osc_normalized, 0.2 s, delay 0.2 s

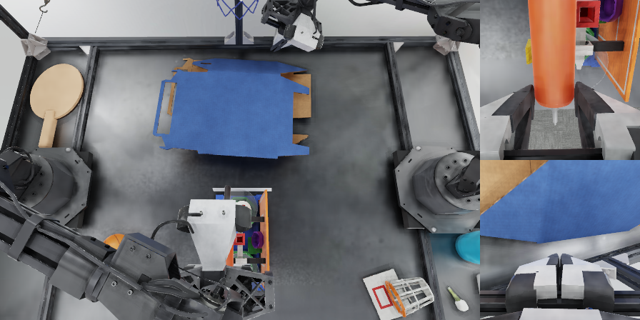R 380 -87 49, -8 40 -91, 10 91 39, 0. L -178 32 191, 9 -2 -100, 1 -100 2, 32. Camera -127 0 688, 29 1 -96, 0 -100 -1

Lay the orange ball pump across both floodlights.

[0.000, 0.000, 0.000, 0.000, 0.000, 0.000, 1.00, 0.003, -0.003, -0.033, 0.000, 0.000, 0.000, 0.56]
